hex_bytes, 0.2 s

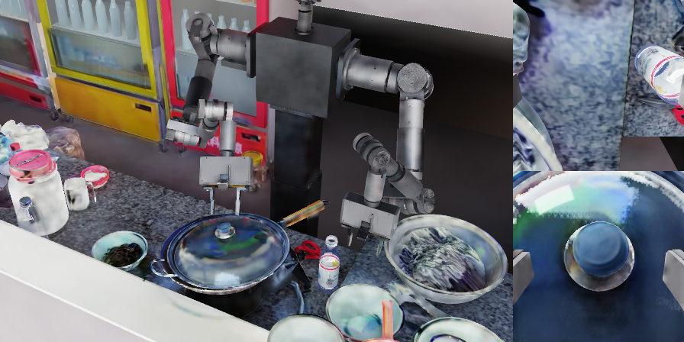R -92 1058 1342, -3 73 -68, -99 9 14, 66. L 309 1124 1261, -3 100 -1, -89 -2 46, 80. Camera 1381, 0 56 83, 100 0 0

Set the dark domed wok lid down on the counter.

8058008868008008002CE800800800800800800000
